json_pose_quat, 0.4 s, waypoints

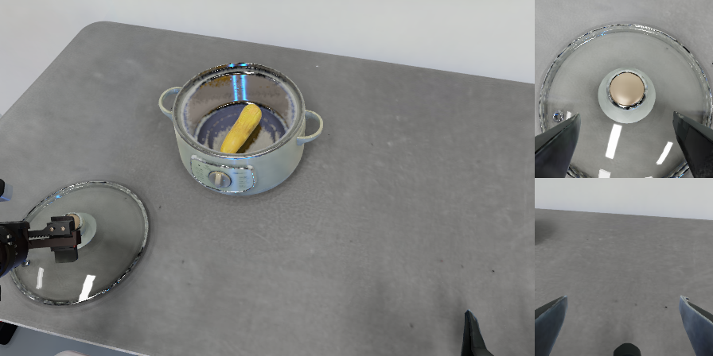R 237 -270 118, 95 17 -25, 17 -99 -2, 87. L 213 373 112, 56 19 -81, 32 -95 0, 73. Camera 65 1 604, 54 13 -83, 23 -97 0
{"right": {"position": [0.237, -0.270, 0.118], "rotation": [0.059, -0.789, -0.060, -0.608], "gripper": 0.087}, "left": {"position": [0.213, 0.373, 0.112], "rotation": [0.051, -0.938, -0.155, -0.304], "gripper": 0.073}}

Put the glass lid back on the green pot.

{"left": {"position": [0.251, 0.384, 0.058], "rotation": [0.052, -0.938, -0.155, -0.305]}}
